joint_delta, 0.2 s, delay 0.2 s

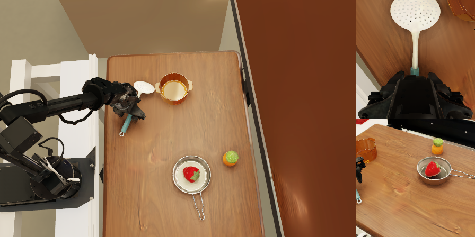R joints 41 4 44 4 43 -24, 175 155 34, 0 0 -100, 88 -48 0, 38. Camera 277 -122 829, 3 30 -95, 100 -10 0

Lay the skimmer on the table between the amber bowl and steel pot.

R501537513504450494501
